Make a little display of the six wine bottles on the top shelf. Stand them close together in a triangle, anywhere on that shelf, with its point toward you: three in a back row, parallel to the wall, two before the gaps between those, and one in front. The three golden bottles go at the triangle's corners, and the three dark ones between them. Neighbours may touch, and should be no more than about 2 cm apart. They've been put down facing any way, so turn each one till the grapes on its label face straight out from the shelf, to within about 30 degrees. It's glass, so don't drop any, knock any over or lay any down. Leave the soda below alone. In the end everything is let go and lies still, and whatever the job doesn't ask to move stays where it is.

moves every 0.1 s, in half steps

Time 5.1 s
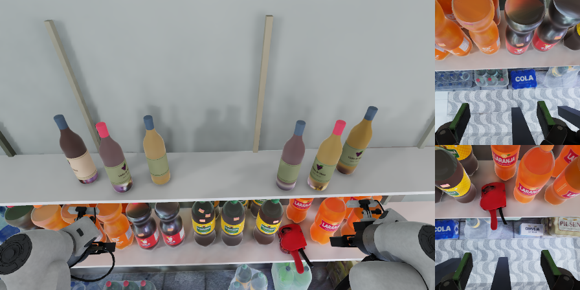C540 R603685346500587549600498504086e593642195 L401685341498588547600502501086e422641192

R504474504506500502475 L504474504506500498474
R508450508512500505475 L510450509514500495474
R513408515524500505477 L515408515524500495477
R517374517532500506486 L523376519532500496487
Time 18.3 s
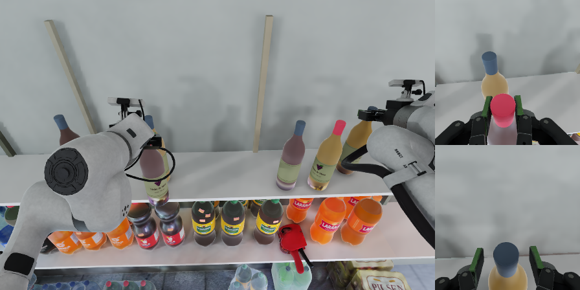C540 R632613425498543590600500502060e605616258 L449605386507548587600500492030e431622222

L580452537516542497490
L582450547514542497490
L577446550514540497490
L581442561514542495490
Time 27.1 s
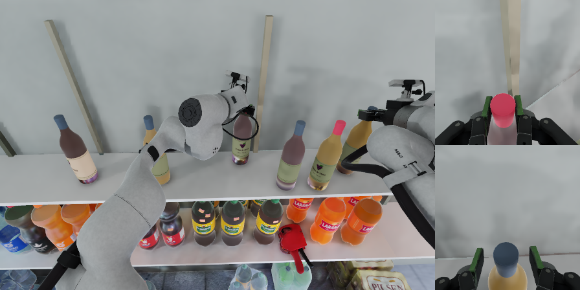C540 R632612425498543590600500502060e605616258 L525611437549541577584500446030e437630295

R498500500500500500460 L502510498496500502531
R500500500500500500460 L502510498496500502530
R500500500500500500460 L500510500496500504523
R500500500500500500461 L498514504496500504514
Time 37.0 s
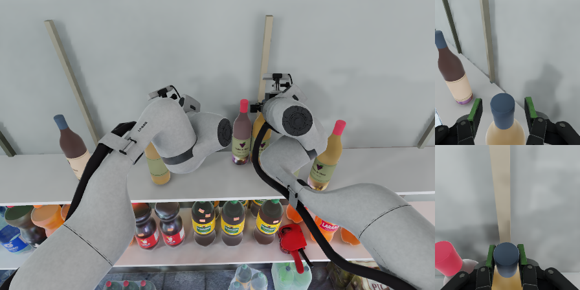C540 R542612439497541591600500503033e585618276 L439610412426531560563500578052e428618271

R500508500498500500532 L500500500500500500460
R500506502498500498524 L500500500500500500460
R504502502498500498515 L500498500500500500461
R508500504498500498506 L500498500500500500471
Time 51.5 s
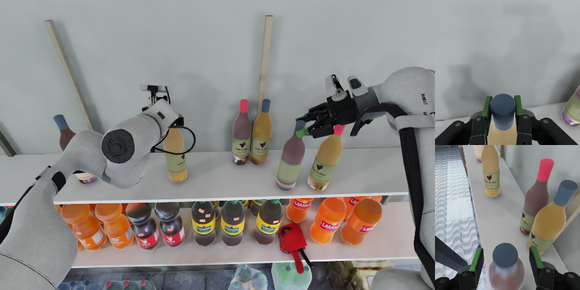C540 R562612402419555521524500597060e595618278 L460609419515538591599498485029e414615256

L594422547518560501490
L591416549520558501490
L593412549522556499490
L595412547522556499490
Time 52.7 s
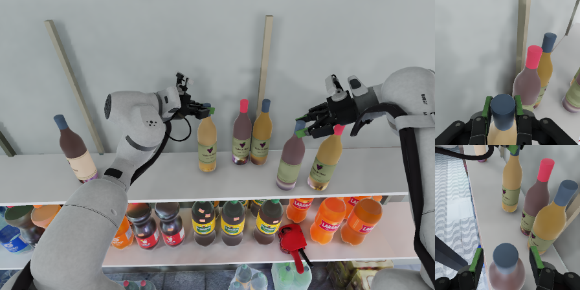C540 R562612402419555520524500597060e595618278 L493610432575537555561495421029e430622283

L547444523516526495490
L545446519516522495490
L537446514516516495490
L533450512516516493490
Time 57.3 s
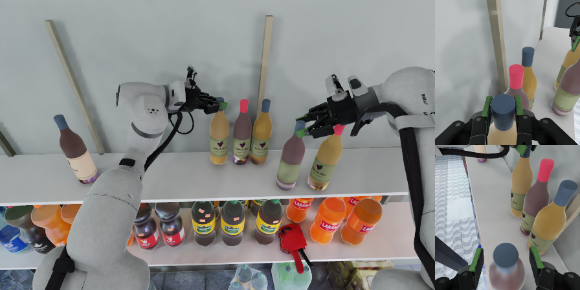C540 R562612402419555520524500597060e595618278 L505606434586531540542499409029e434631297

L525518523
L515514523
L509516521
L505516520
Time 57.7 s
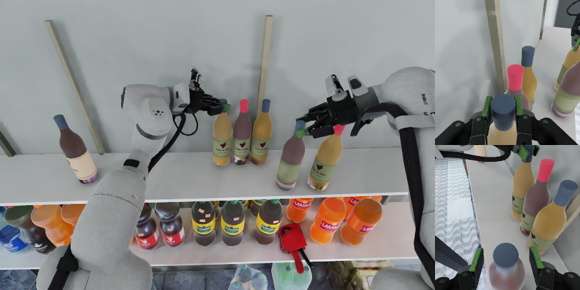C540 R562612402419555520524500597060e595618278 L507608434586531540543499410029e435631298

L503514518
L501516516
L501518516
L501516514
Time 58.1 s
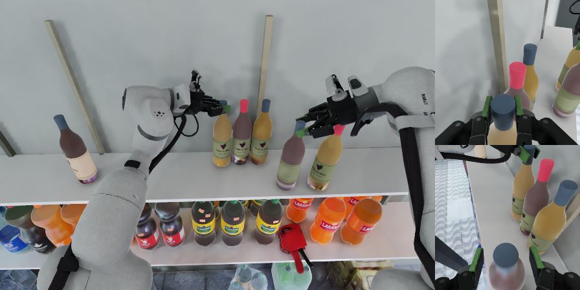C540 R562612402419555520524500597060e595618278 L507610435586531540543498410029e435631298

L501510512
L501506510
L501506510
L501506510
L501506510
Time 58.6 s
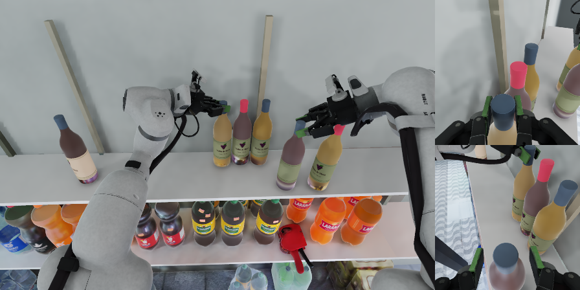C540 R562612402419555520524500597060e595618278 L508610435586531541544498410029e435631298

L502506508
L500506508
L500506506
L500506506
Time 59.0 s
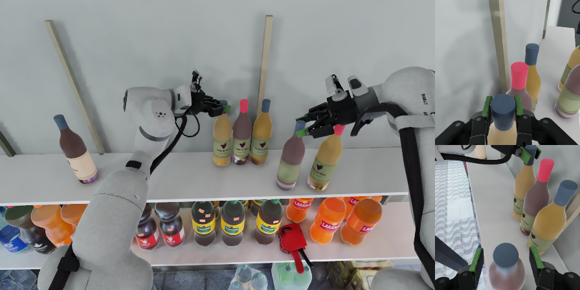C540 R562612402419555520524500597060e595618278 L508610436585531542544499410029e435631298

L500506506
L500506504
L500506504
L500506504
L500506504
L500506504
L500506504
L500506504
R500500500500500500460 L500506504500500500531
R500500500500500500460 L500504504500500500531
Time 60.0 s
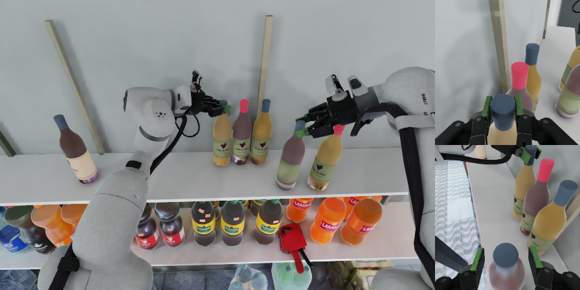C540 R562612402419555520524500597053e595618278 L507610436585531542544500410033e435631298

R500500500500500500460 L500504504500500500531
R500500500500500500460 L502508500498502500523
R500500500500500500461 L502512500496502502515
R500498500500500500471 L502512500496502502506
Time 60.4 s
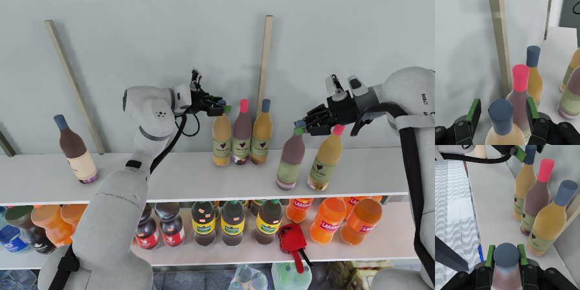C540 R562612402419555520524500597029e595618278 L507609436585530543545501411061e435631298

R500498500500500500472 L486488493498502494500
R500498500500500500472 L469464484503502488500
L455442477505502482500
R500474500 L434434466505500480500
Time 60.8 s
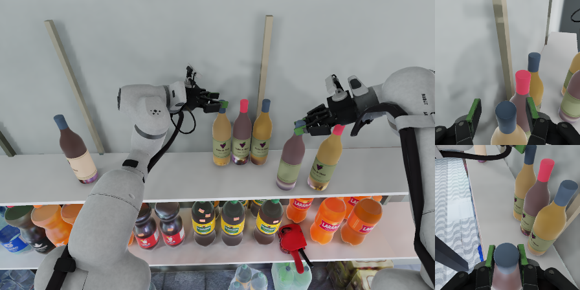C540 R562612402419555520524500597029e595618279 L503603436586525545545503411060e433630297

R500450500 L418436459503496480500
R498442500500506500490 L408462455501494486500
R494434502502514502490 L406484455497494490500
R492426500504520502490 L406504453494494494500
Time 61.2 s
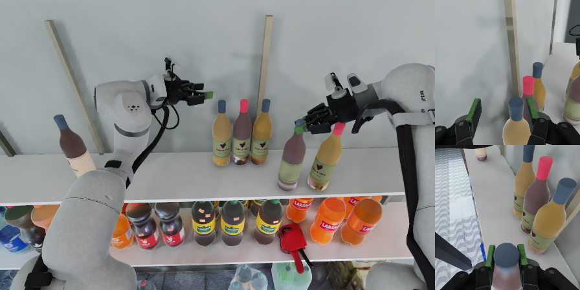C540 R562611403420556519526503597029e595619281 L490593434585519550550503414060e428626291

R492428496506518502490 L434518460492496496500
R486430495510524503490 L434524460492496498500
R482432493510530503490 L428526462492494502500
R477432489510536505490 L414526461492492504500
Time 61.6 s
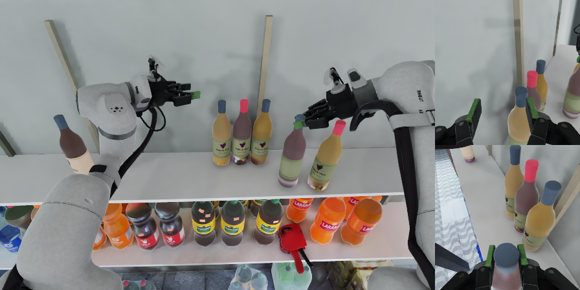C540 R562608406424558528536503593029e595618279 L479592431583518553554502416060e424622285

R477438479510528507490 L430524464494494502500
R477446473510528509490 L426524462492494502500
R479452473510530509490 L422524462492494502500
R481458477510534507490 L412526461492492502500
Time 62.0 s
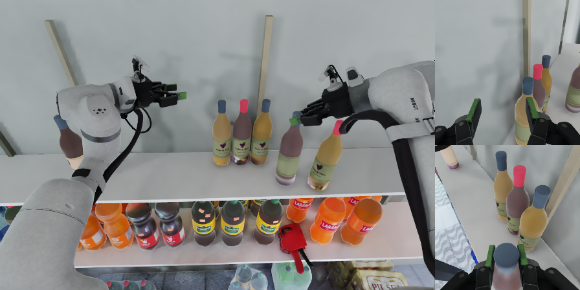C540 R559606407429558539549503587029e595616271 L467591429580519557558502418060e420620280

R481458475510526507490 L430526464492494502500
R481458475510526507490 L428526462492494502500
R481456477512530505490 L424526462492494502500
R481456481512534505490 L414526461492492502500
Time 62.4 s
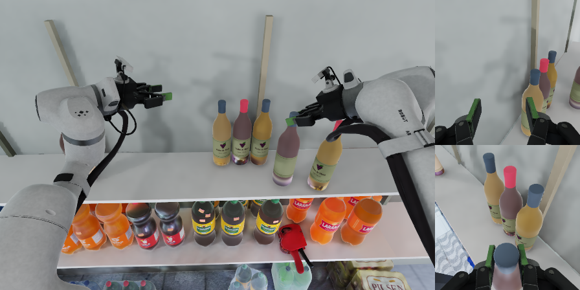C540 R557607407435559548561503579029e596615265 L455591426577520561562502422060e417618275

R483454479514528505490 L432528464492494502500
R483454477514528505490 L430528464492494502500
R487454479514530503490 L428528462492494502500
R489452481514534501490 L416528461490494501500
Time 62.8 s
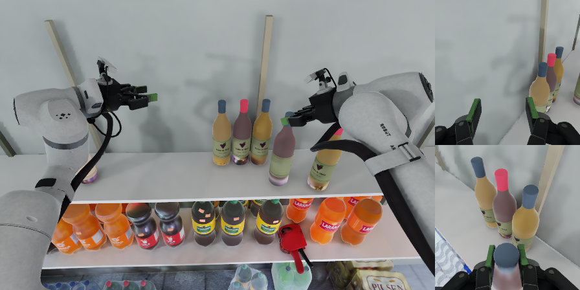C540 R554607408441559555570504571029e596615260 L445590424574521565566503424060e414617271

R491452481514526501490 L434528466490496499500
R491450481514528503490 L432528464490496499500
R493448486514530503490 L430530462490496499500
R493448488516534501490 L420532459490496501500
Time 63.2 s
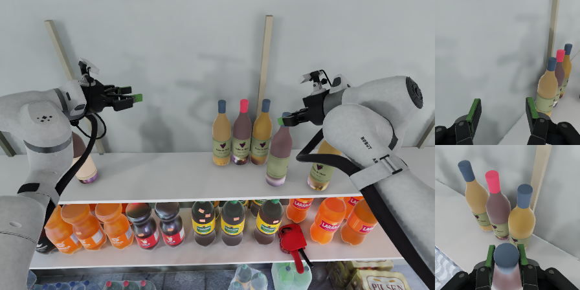C540 R552608408449559562579504561029e596615257 L433590423569521569570503429060e412616268

R493446484516526499490 L438532460490498499500
R491446483516528499490 L436532458488500499500
R493444486518530499490 L432532458488502499500
R493442488518534499490 L420532459488502499500
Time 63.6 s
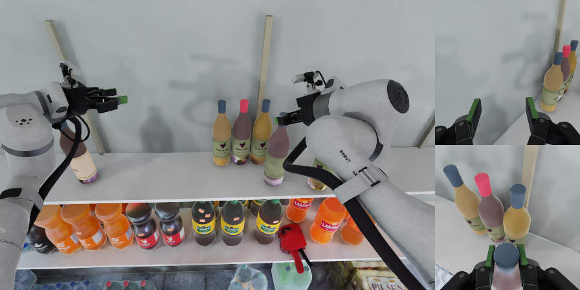C540 R551608410459560568587504549029e594615256 L422590420566522571573503431060e410616266

R493442486518526499490 L438532464490502499500
R491440485518526499490 L436528464490504501500
R491438487518528499490 L436526464492506502500
R490438491520532497490 L424526466492506502500
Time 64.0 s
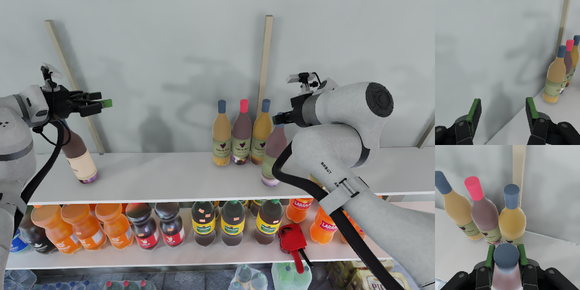C540 R549609410470561573594504535029e592615255 L410591417565524572574502432060e408616265

R491438489520524497490 L439522473492506500500
R486438491520524497490 L435518476492506500500
R486436495520526497490 L433516482494506500500
R486434499520530495490 L421516484494506500500
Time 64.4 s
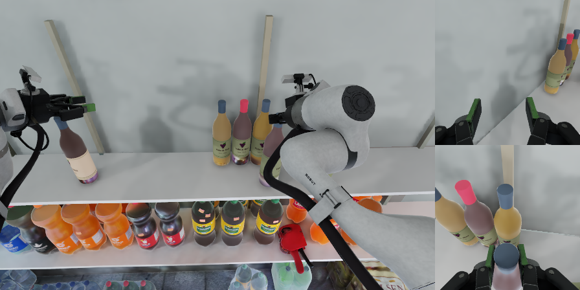C540 R548610411483562577598503519029e589615255 L397592412565526571573502432060e406616265

R486434499520522495490 L438516491494504498500
R484432501520522495490 L436516490494504500500
R486428505520526495490 L432514490494504500500
R484424505518530493490 L421514486494506500500
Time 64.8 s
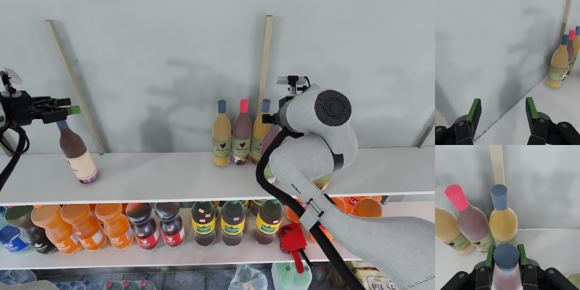C540 R547611412495561579600503504029e587615256 L386592409565527571573502432060e405617269

R484424503518522493490 L436514490494504500500
R482422505518522495490 L432516490494504500500
R484422505518524495490 L430514490494504500500
R484422507516526493490 L423514488494504500500
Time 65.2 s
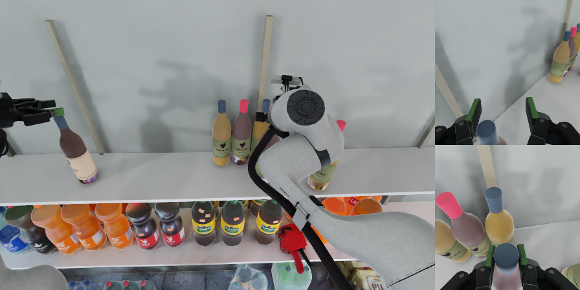C540 R546611413507561579599502489029e585615259 L375593407565527571573502432060e403619275

R484422505516518493490 L436514490494504502500
R479422509516526493490 L444516493494504502500
R477420511519532491490 L452514493494504502500
R479420509519526491490 L468512494494504500500
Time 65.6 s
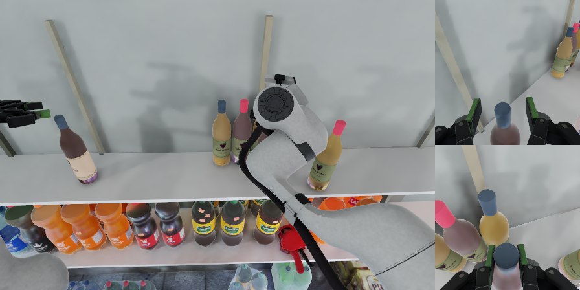C540 R544611414522561576596500472029e583616266 L366593406565528571573502432060e400622281

R473428515518528493490 L480510495494504500500
R475434517516534495490 L492508496494504498500
R477432513516524493490 L500506494494504498500
R471436514516522495490 L500506492494504496500
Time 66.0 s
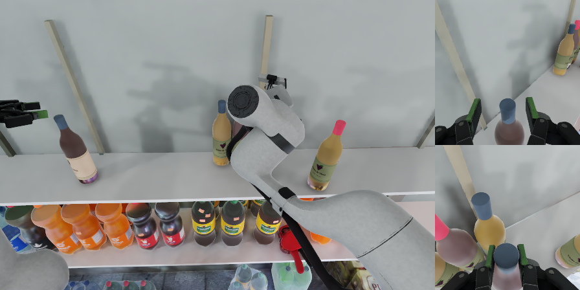C540 R543612415537561571589499455029e580618276 L364594406565529570573503432060e398623283

R471438512516520495490 L500506492494504496500
R471442508514522493490 L498504492496502496500
R472444506514514493490 L498504496
R472450506512512495490
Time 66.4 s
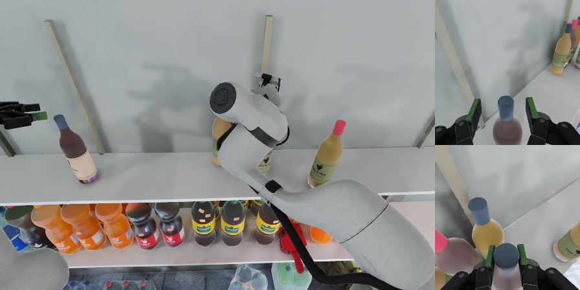C540 R543612417547559566582499443029e576622286 L364595405566530569572501431060e398624284

R474456507512510495490
R474462505512512495490
R472462502510506493490
R472462500510500493490
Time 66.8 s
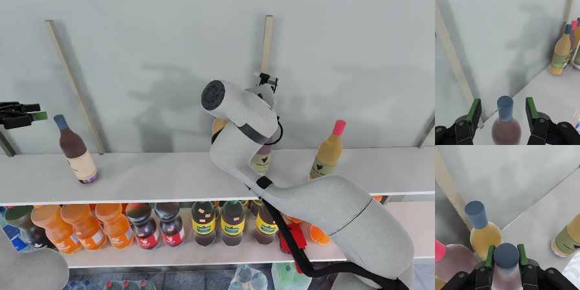C540 R542612417552559562577499436029e573625291 L364595405566530569572500431060e398624284

R472462500510496495490
R474462499510494495490
R472462498510494495490
R470462496510494493490
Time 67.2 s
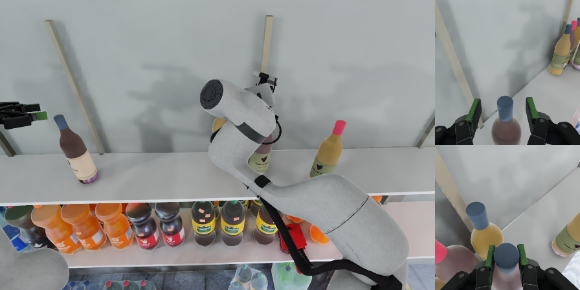C540 R542612418553558562576499435029e572626293 L364595405566530569572500431060e398624284

R474462497508494494490
R486462493508494494490
R500464494506496496490
R512468495504498496490
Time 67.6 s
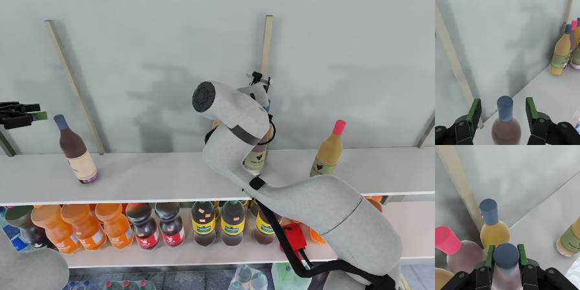C540 R537610418552556564577501437029e570627293 L364595405566530569572500431060e398624284

R514478497
R510488497
R506496496
hold
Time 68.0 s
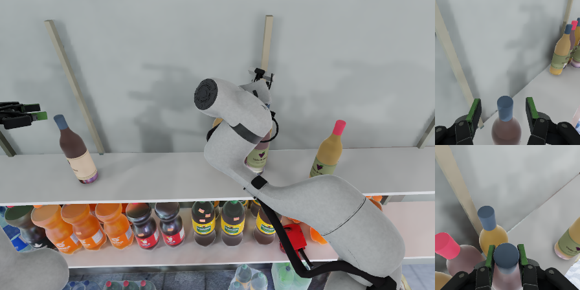C540 R539607418552555565578501437029e570627293 L364595405566530569572500431060e398624284

hold
hold
R500504500
hold
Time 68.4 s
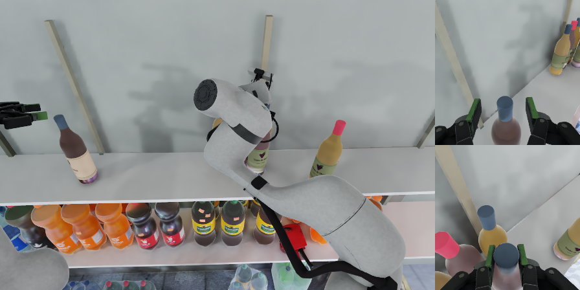C540 R539607417553555565578500437029e570627293 L364595405566530569572500431060e398624284

hold
hold
hold
hold
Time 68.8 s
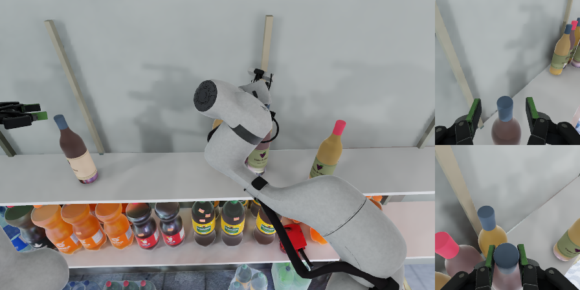C540 R539607418553554565578500437029e570626292 L364595405566530569572500431060e398624284

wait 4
R494504502 L506516508496500502500
R490504505 L513530515494500506500
R479510513 L521546523489500509500
R471516518 L523556527487498513500
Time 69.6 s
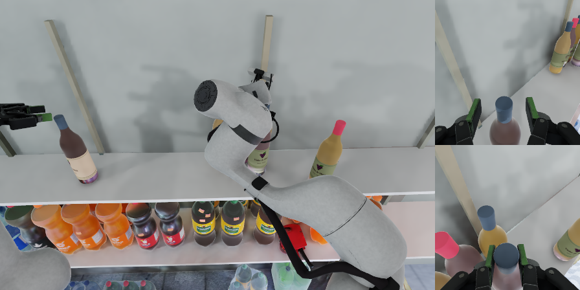C540 R539607418553554565578500438029e570626292 L366597407566531568572499430060e398624284

R471516520 L517546521491498512500
R473514523 L513540515493500512500
R481508521 L510534509493500510500
R487504519 L508534506493500510500
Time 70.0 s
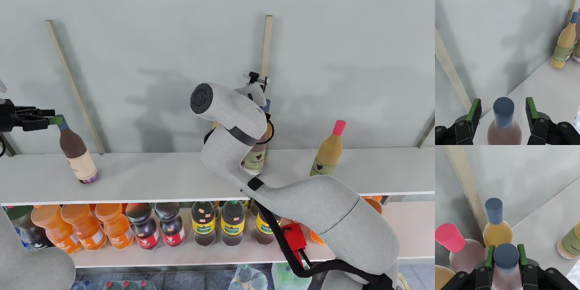C540 R536611419551556565579499439029e569628294 L369604411565537566572498431060e400623285

R489502517 L506530506495500510500
R491498514504504500490 L504524504497500510500
R491502514504504500490 L504520504497500510500
R491506512504504500490 L504520504497500510500
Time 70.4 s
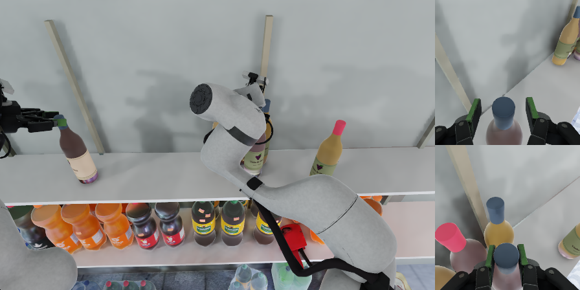C540 R535611420551556565579498439029e569628294 L371606412564540566572498431060e401623285

R491506512504504500490 L502520502498500508500
R491510510504504500490 L500516502500500508500
R491514510504504500490 L498512500500500506500
R493512510504504500490 L498510498500502506500
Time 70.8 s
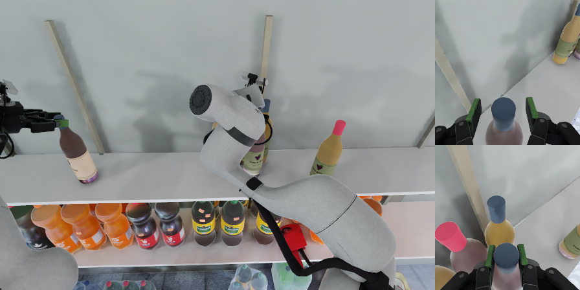C540 R535612420551556565579499439029e569628294 L371608413564541565572498431060e402623285

R494510508 L496508496500502506500
R496510506 L496508496500502506500
R496510506 L498506496500502506500
R496510506 L498504498
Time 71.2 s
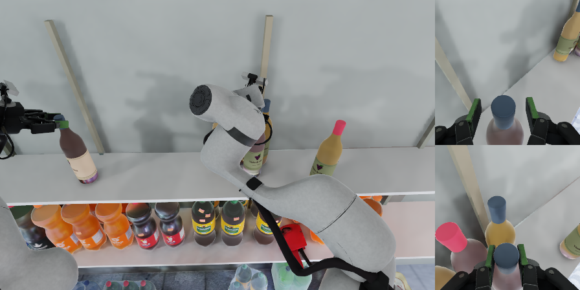C540 R535612420551555565579499439029e569628294 L371608413563542565572499431060e402623285

R496510506
R494510506
R494510506
R494510504
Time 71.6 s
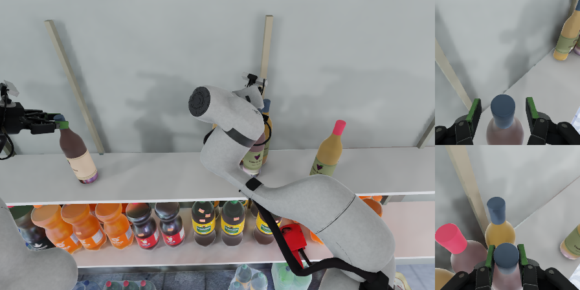C540 R535612420553554566578500438029e569628294 L371609412563542565572500430060e401623285

R494510504
R494510504
R494510504
R496510502
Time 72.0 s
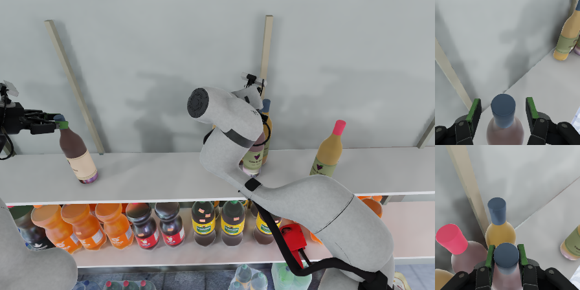C540 R535612421553553566578499437029e568628295 L371609412563542565572500430060e401623285

R496510502
R496510502
R496510502
R496510502
R496510502
R496510502
R496510500
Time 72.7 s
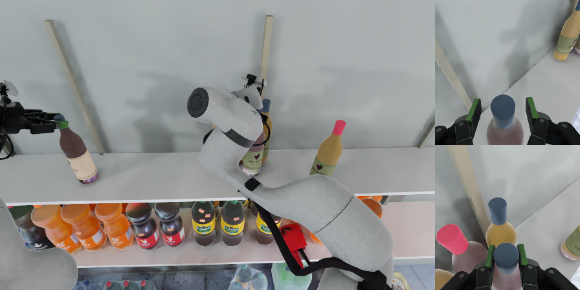C540 R535612421553553566578500437029e568629295 L371608412563542565572500430060e401623285

R496510500
R496510500
R498510500
R498508500498500502531 L500502502500498500460
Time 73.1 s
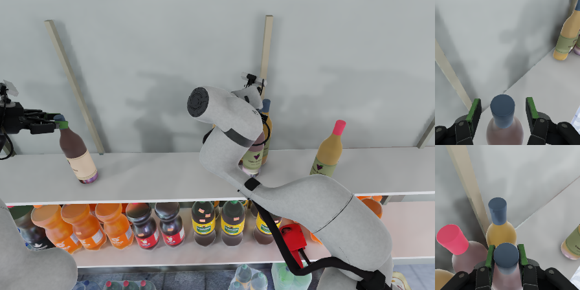C540 R535612421553554566578500437029e568629295 L371608412563543565572500430058e401623285

R498508500498500502531 L500500502500498500460
R498506500498500502531 L500500502500498500460
R500498498498500500523 L500500502500498500460
R504488494500500500515 L500498502500498500461
